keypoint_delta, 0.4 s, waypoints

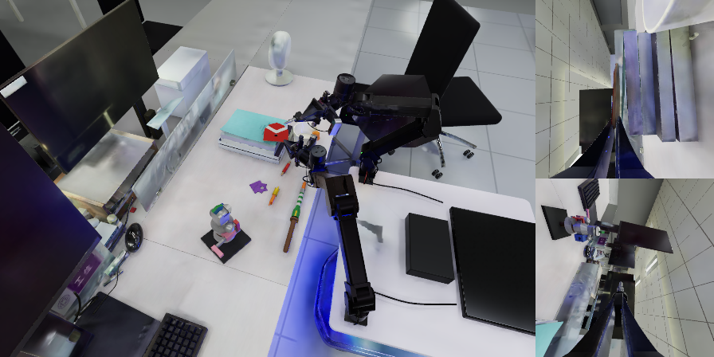R 118 680 798, -81 -1 -58, 12 -98 -15, 10. L 78 906 909, -67 0 74, -4 100 -3, 4. Camera 1023, 0 79 62, 100 0 0

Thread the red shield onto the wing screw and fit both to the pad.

R499505503498496503494515506 L499502500502495502502504502
